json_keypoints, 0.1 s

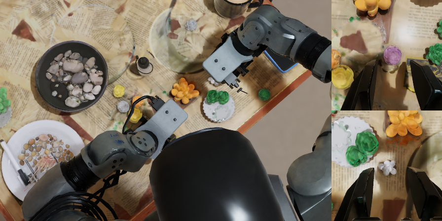R 257 -121 51, -17 43 -89, 92 39 2, 36. L 179 22 33, 21 -41 -89, -89 -46 1, 38. Camera 88 49 913, 15 -5 -99, -31 -95 0
{"right": {"points": [277.5, -172.5, 156.9, 231.8, -131.7, 50.1, 283.1, -110.0, 50.9]}, "left": {"points": [154.3, 71.8, 139.1, 153.6, 8.7, 33.0, 204.9, 35.3, 32.6]}}

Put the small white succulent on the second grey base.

{"right": {"points": [284.4, -161.7, 158.0, 235.7, -137.6, 47.3, 283.0, -105.8, 48.1]}, "left": {"points": [154.1, 71.8, 139.0, 154.1, 9.1, 32.9, 204.2, 35.1, 32.5]}}
